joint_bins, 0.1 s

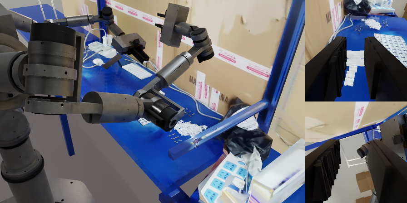R joints 156 -92 -65 -49 68 74 40, 579 20 329, 22 97 -12, -32 -5 -95, 31. L joints 35 77 -72 -49 -102 63 70, 557 110 133, 8 -94 -34, -99 -11 7, 19. Camera -76 -838 647, 49 68 -55, 81 -58 0

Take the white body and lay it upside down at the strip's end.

128 128 128 128 128 128 128 106 119 128 144 133 142 132 121 49
